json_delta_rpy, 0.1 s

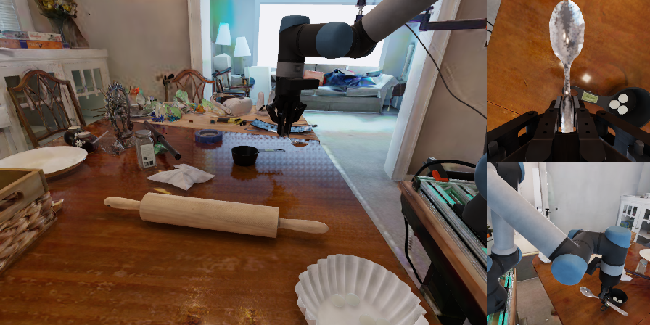R 483 -234 108, 0 0 -100, 81 59 0, 13. Camera 438 539 329, 20 -89 -40, -97 -23 3

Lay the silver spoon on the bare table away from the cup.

{"arm": {"position": {"x": -2.1, "y": -17.4, "z": -6.8}, "grip": 0.00}}
